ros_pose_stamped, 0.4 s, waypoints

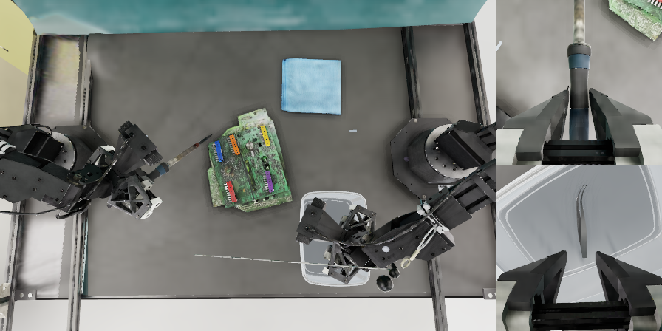R -193 -201 74, 3 6 -100, 89 -45 0, 25. L -58 212 150, 23 -24 -94, -73 -68 0, 18. Camera -158 -16 813, 19 2 -98, -1 -100 -2
right_pose: {position: {x: -0.1932, y: -0.2008, z: 0.0736}, orientation: {x: -0.850, y: -0.526, z: -0.028, w: 0.017}}
right_gripper: {position: 0.0253}
left_pose: {position: {x: -0.0581, y: 0.2118, z: 0.1501}, orientation: {x: 0.905, y: -0.392, z: 0.153, w: 0.064}}
left_gripper: {position: 0.0181}

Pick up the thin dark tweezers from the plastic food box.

right_pose: {position: {x: -0.1898, y: -0.2014, z: 0.0152}, orientation: {x: -0.855, y: -0.519, z: -0.014, w: 0.010}}
right_gripper: {position: 0.0260}
left_gripper: {position: 0.0000}
